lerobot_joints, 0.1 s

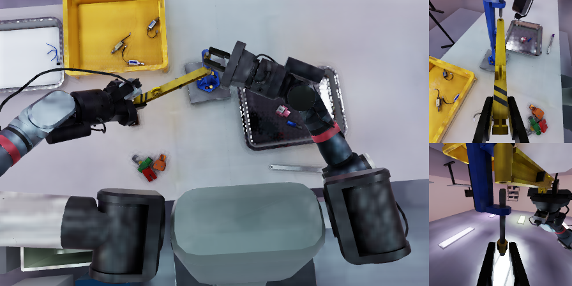R joints -26 -22 15 -114 -85 37 32, 378 40 324, 44 90 0, -90 44 0, 18. L joints -27 102 -42 -116 -33 -26 0, 307 240 216, 25 -66 -71, -94 -35 0, 20. Camera 64 52 1138, 11 -1 -99, -8 -100 0
{"right_j1.pos": -25.8, "right_j2.pos": -22.0, "right_j3.pos": 15.0, "right_j4.pos": -113.9, "right_j5.pos": -85.1, "right_j6.pos": 36.8, "right_j7.pos": 31.9, "right_grip.pos": 39, "left_j1.pos": -27.1, "left_j2.pos": 102.3, "left_j3.pos": -41.9, "left_j4.pos": -116.2, "left_j5.pos": -32.8, "left_j6.pos": -26.3, "left_j7.pos": -0.1, "left_grip.pos": 44}

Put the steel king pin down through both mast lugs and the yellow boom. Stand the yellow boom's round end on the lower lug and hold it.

{"right_j1.pos": -24.8, "right_j2.pos": -21.0, "right_j3.pos": 15.3, "right_j4.pos": -111.2, "right_j5.pos": -88.4, "right_j6.pos": 36.8, "right_j7.pos": 26.5, "right_grip.pos": 0, "left_j1.pos": -27.1, "left_j2.pos": 102.3, "left_j3.pos": -41.9, "left_j4.pos": -116.2, "left_j5.pos": -32.8, "left_j6.pos": -26.3, "left_j7.pos": -0.1, "left_grip.pos": 0}
